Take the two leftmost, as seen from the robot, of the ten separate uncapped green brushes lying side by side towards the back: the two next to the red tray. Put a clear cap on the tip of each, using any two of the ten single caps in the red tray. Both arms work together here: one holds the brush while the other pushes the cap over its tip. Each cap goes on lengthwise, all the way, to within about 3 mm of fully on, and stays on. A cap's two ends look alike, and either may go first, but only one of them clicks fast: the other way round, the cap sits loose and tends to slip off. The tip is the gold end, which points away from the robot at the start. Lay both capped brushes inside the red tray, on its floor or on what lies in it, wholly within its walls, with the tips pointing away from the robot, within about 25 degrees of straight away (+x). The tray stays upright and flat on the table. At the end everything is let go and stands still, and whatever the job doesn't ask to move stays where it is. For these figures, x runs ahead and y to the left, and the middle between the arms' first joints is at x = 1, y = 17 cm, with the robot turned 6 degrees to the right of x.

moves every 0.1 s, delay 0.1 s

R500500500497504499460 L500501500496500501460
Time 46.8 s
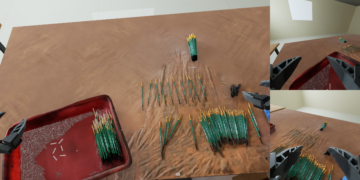C559 R602636330462560570588499548079e621627213 L401635306527528592596500472079e435653200

R499501500494507499460 L500502499491500503460
R496499501492509498460 L502502499486501505460e469478485
R497499502490512497468 L503502498483502506469e461471483
R499506498485514495480e530421499 L503505498482502507481
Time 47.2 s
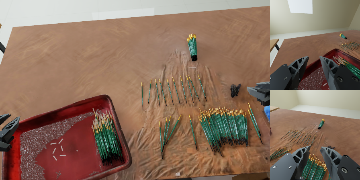C559 R602635331471565570593503536021e624618214 L401635305525546585596499472021e426647197

R497509496483515495493e523431511 L502504498482501507493
R496509496483516495500e518443521 L502503498482501506500
R495509497483516495500e513459529 L502503498483502506500e452428479
R495507498485514495500e510475533 L501504498484501506500e453406473
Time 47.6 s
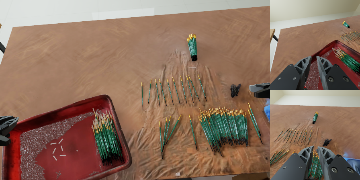C559 R602636331489579561599504514014e631599218 L402635305523565573596500470014e411630193

R495504499487512496500e507486533 L498509496481500507500e460402485
R496501500493506498500 L500509497486501505500e476438498
R498499502 L500508497494501503500
L499503498
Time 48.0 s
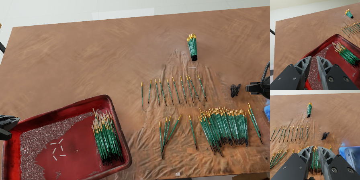C559 R601638330497585552600501503014e633594227 L402637304519577561595500470014e400607189

hold
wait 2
R498500502e500500502
R492503506500499501500e501498508
R482506511499498503500e501496517
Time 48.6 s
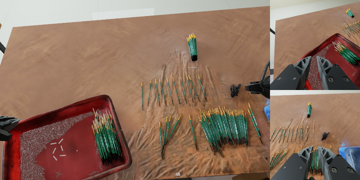C559 R599638332497585552600502504014e633594229 L402637304519577561595501470014e400607188

R474510516497497505500e501494527
R466513520496497506500e500492535
R459517523496497506500e498491542
R453521524495497505500e494490548
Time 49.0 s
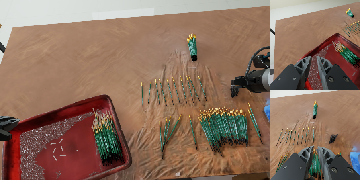C559 R586642340488586549599511506014e633591242 L402637304519577561595501470014e400607188

R448524523494497505500e490489553
R444527522493498505500e484488556
R443529520493499503500e478487558
R443531519494499501500e471487558
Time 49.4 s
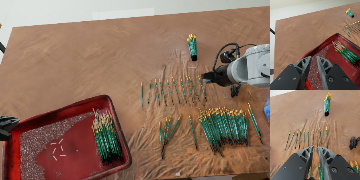C559 R563652349480589541598519506014e626586264 L402637304519577561595501470014e400607188

R443533516494499499500e464488557
R445534514495500498500e458488554
R447535512497501496500e453489550
R452534510499501494500e449491545
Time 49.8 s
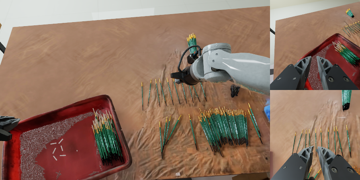C559 R540666355482592535598518503014e609582285 L402637304519577561595501470014e400607188

R455532508500501494500e446493539
R459530507502501493500e445494533
R462526508504501493500e444495527
R465522507504501493500e446497520
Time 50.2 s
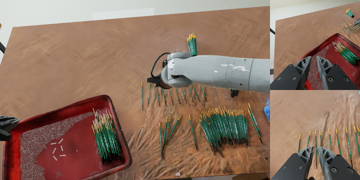C559 R522677359491592539600510500014e588579298 L402637304519577561595501470014e400607188

R469518507505500494500e450498515
R472514507506500495500e455499510
R477510506506500495500e461500506
R481507505506499496500e469500504
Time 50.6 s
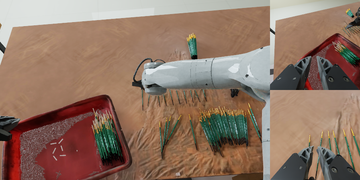C559 R510682361498589546600503500014e570578303 L402637304519577561595501470014e400607188

R487505503504499497500e477500502
R493504502e487500501
R498502501e495500500
R500501500
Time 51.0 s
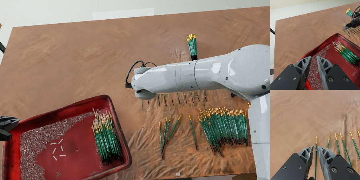C559 R506684362499587550600500500014e563578304 L402637304519577561595501470014e400607188

hold
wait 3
L500512498498500500500e501500499
L503541493495500502500e503503494
L511575483492500504500e508505488
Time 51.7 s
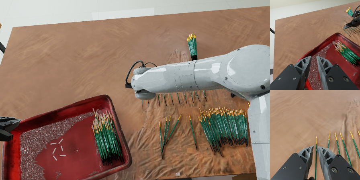C559 R507684362500587549600500500014e562578304 L401644303517579559596502471014e401607187

L524593472490501503500e511507484
L535591464490501500500e512506483
L537574465492501499500e510504486
L528546475494501499500e507503491
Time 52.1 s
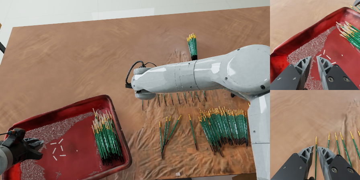C559 R507684362500587549600500500014e562578304 L412678292514586550596502471014e405609182

L515519488497501499500e503502497
L504504498
hold
hold
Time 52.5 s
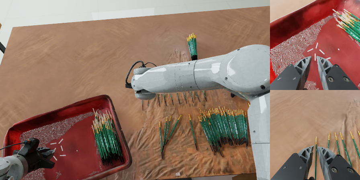C559 R507684362500587549600500500014e562578304 L416682289515587548595500470014e406610180

hold
R501502500 L500502500
R501504500 L501504499500499500500
R501505500 L501504499
R501503501 L502502499
R501503501 L501502500500499499500e496491501
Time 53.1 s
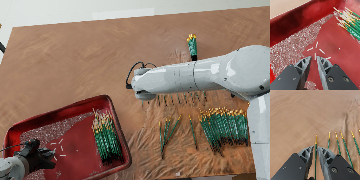C559 R507685362500587549600500501014e562579304 L416684288514587547596500471014e406610180

R501504501 L501503500500498500500e496490502
R501505500501501500500 L500505498
R501503500 L502503499
R501503500 L502503499
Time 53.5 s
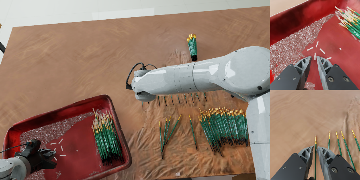C559 R507687362500587550600501500014e562580304 L416685288513587548596500473014e405608180

R501504500 L501503500
R500505501 L500505500
R500505501 L500505500
R501505500 L500503500e497494502
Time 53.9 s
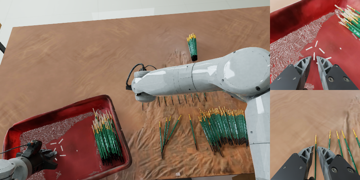C559 R507687363500586550600501500014e562580304 L416687288514587548596500472014e405608181

R501505498 Le497494502
R502505498 L499502499
R502505497 L499501499
R502505497
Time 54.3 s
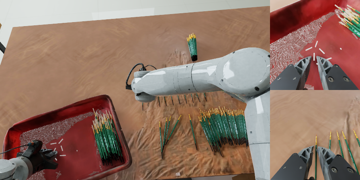C559 R507687363499586551600501500014e562580304 L416687289514587548596500472014e404607181

R502505497 L499501499
R502505497
R502505497
R502505497
R502505497
R502505497499500499486 L499501499500499500486
R502505497499500499486 L499501499500499500486
R503505497 L501501499
R503505497 L502501499
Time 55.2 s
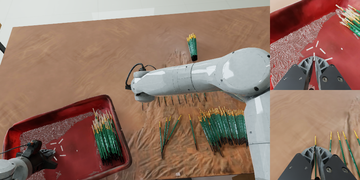C559 R506687363499586551600501500004e561580304 L416687289513587548596501473002e404607181

R503505497 L502501499
R503505497 L501501499
R503501497 L501498499
R503497497 L502494499
R501491496499492500497 L503488501504506502499
R498485497500485500497 L505483505508512505499
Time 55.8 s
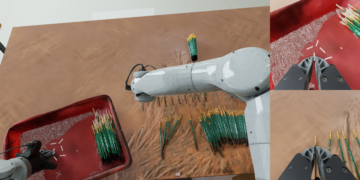C559 R506687361497587549600500505004e562578304 L416685288514586549595502470002e405606180

R495481495501483500497 L508483507508513506499
R490481491500483500497 L512482510508513506499
R487481487500483500497 L515482512509513506499e504506497
R485481486501482500497 L517482514509513506499e504509498
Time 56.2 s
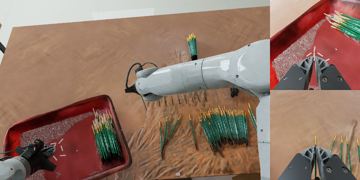C559 R501680357484587547595500531004e566572302 L419678292515582556587516453002e405604179

R484482484501482500497 L518481516509513505499
R484482485500483500497e499479493 L518481516509514506499
R484481485500483500497e498480493 L517482515509514506499
R484480486501482500497 L518483514509513506499e499505503
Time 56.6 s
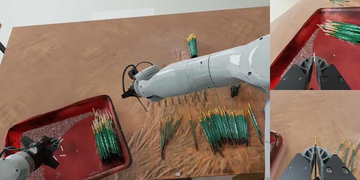C559 R494673349472587541584501555004e567565300 L426672298519576562575530441002e405605180

R483482485501482500497 L517482514509513506499e499507504
R483482485501482500497 L519481515509514505499
R482481484501482500497 L518482515509514506499
R482481485501483500497 L517481515509513506499
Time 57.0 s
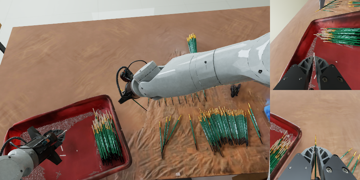C559 R487666342463587532566500576004e567559298 L432665303525570567559544432002e403605182

R481481485501482501497 L517481514509513506499
R481481484500482501497 L517481514509514506499
R482481484500482500497 L517482514509514506499
R481481486501482500497 L516482515509513507499e494501513
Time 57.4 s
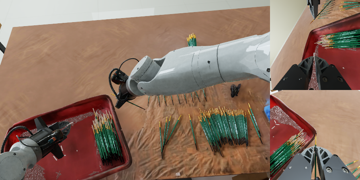C559 R480659334455587520543501590004e566555296 L438659309532565569541557428002e400604187

R481481486501483500497 L516482515509513507499e493500514
R482481485501483500497 L517481515509514506499
R481481485501482501497 L516482514509513506499
R481481486501482501497 L515482514509513506499
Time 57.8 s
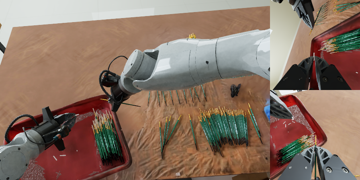C559 R473652327451587508517501598004e563552294 L444652315539560570521568430002e397603193

R483483488501484501497 L514484512508512505499
R485485490501487501497 L511485512507510505499
R489489493501491500497 L509488509505507504499
R491491495501493500497 L507490506504505503499
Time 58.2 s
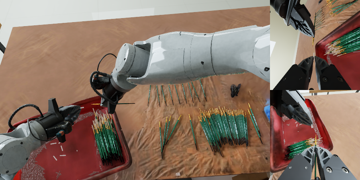C559 R468647321450587498498501600004e560550293 L449647319545557569507575434002e395601198

R495495498501496500497 L504494503502503501499
R497497501 L502497502
R499498502 L501498501
R499498502 L502498500
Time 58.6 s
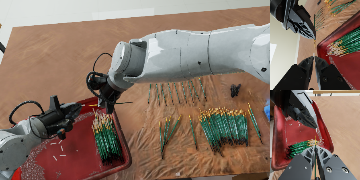C559 R466646320451587497495501600004e559550292 L449646320546556569504576435002e394600200

R499499501 L502498500
L502498500
L502498500
L502498500
L502498500
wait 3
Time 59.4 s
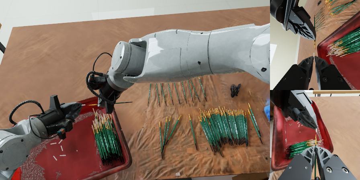C559 R466646321450587497494500600004e559550292 L450646320546556569504576436002e394600200

hold
L501501500
L501503499
L503503499
L504503499
L503502499
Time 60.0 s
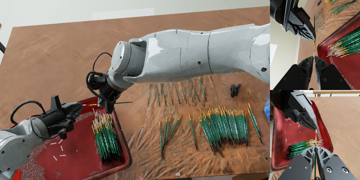C559 R466646321450587497494500600004e559550292 L451646320546555569504577436002e394600200

L503502499
L504502500
L504502500
L504502499
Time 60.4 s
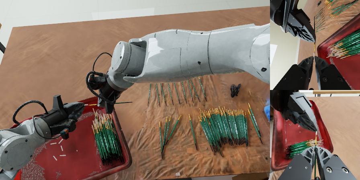C559 R466646321450587497494500600004e559550292 L453646320546555569504577436002e394599201

L504502499
L504502499
L504501499
L505501500
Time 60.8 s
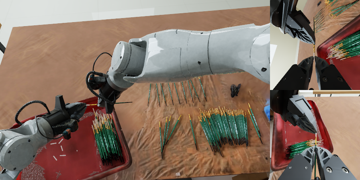C559 R466646321450587497494500600004e559550292 L454646320546556569504577436002e393599202

L503501500
L504501499
L503501500
L504501500
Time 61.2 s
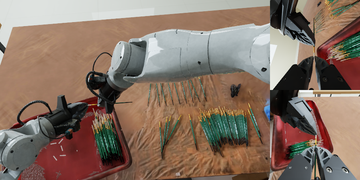C559 R466646321450587497494500600004e559550292 L455646320546556569504577436002e393598203

L504500500
L503500499
L503500499
L503500499
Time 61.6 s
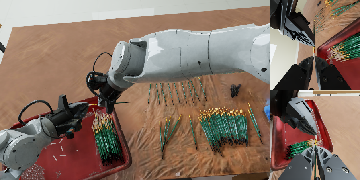C559 R466646321451587497495500600004e559550292 L456646321545556569504576436002e393598203

L503500499
L502500499
L502500499
L502500499
L502500499
L502500499
L501500499
L500500499
L500500499500501500514
L500500499500501500512
L499500500500500500508
L498501500
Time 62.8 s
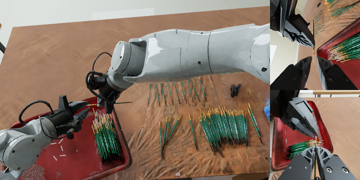C559 R466645321450587497494500600004e559550292 L456646320547556569504577436013e394599202

L498501500
L498501501
L493495493
L487489485
L477481487
L470478491
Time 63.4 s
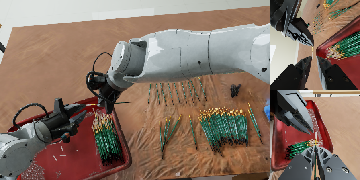C559 R466646321450587497494500600004e559550292 L452643315547556568503576435013e396602196

L462475492
L457473491
L455472491
L455472490
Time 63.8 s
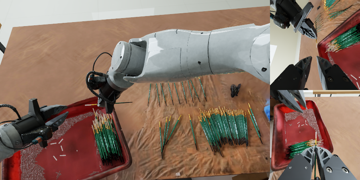C559 R466646321450587497494500600004e559550292 L438633310548556568503576435013e401607187

L456473489
L455473490
L462477492
L468481493e502512504
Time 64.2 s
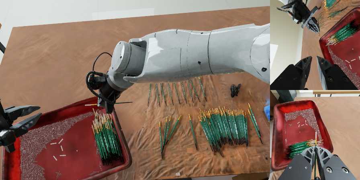C559 R466646321450587497494500600004e559550292 L422623305547556568503576435013e403610185

L482490496e502512504
L493495501
hold
hold
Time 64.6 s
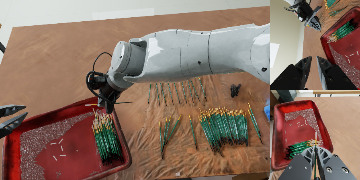C559 R466646321450587497494500600004e559550292 L418620304546556569503577436013e403612186

hold
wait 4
R496500500500500501497e499501501
R487502498500502504497e496503502
R474504494499504508497e491507504
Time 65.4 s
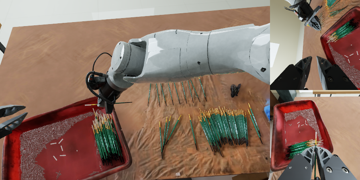C559 R464646321448586499496499600004e558551293 L418620304546556569504577436013e403612186

R464507489497506511497e487511506
R456510488496510512497e482514507
R454512488496513513497e479517507
R454514488495516513497e477520507
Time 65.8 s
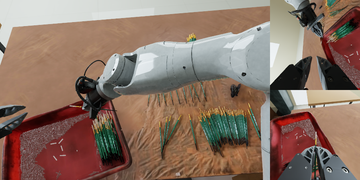C559 R447649318434575505511504599004e551556295 L418620304546556569504577436013e403612186

R459518489493521511497e475522506
R466523489491524509497e474524505
R477529488490526506497e474525504
R489535486489528502497e475525502
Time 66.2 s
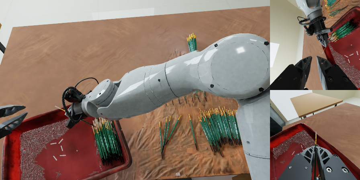C559 R434657316429567523545518587004e542565297 L418620304546556569504577436013e403612186

R499539481488528498497e476525500
R508541477488527495497e477524499
R516540473489524493497e480521497
R520536471490521491497e483518497
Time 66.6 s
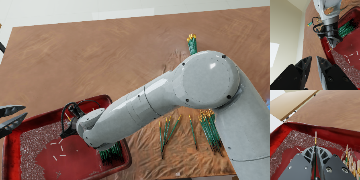C559 R438674310447576538578525557004e533573296 L418620304546556569504577436013e403612186

R520529472491517491497e486515497
R515521477493512494497e490511497
R509512486496507497497e494507498
R503504493498502499497e498503499
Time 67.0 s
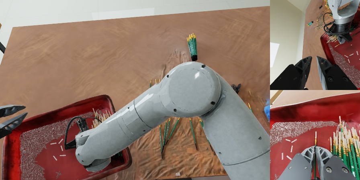C559 R445683301463584539590521539004e528578295 L418620304546556569504577436013e403612186

R500500498
hold
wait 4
R500503500
R500506500
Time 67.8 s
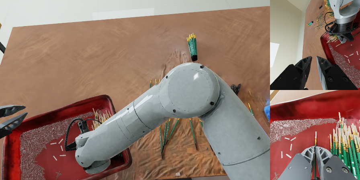C559 R445683300463585538590522539004e528579295 L418620304546556569504577436013e403612186

R500507500
R499505500e505517505
R499503500501500500514e506516505
R500503499499501500511
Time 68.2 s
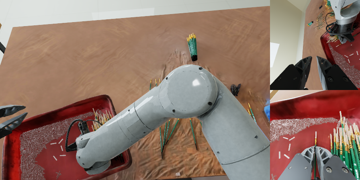C559 R445685301463585539590521539006e529582296 L418620304546556569504577436013e403612186

R500501500500501500506
R500500501
hold
hold
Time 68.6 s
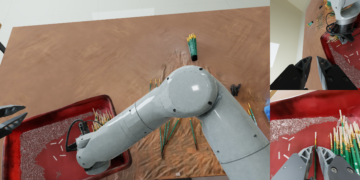C559 R445685301464585539590521539014e530583297 L418620304546556569504577436013e403612186

R500493500
R500485500
R506475507500505498500
R513470513500510496500
R519466520501511496500e518491506
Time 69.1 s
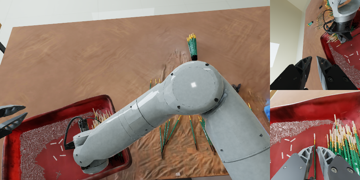C559 R448677302470586541593518531014e532579297 L418620304546556569504577436013e403612186

R524466524502511497500e524493508
R526469525500512497500
R527469525500512496500
R523470524501511497500
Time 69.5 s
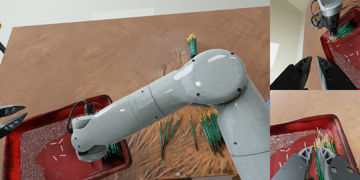C559 R459665312483587546598511515014e539575299 L418620304546556569504577436013e403612186

R520474521502509497500e516494503
R511485512501504498500e510501503
R502496503
hold
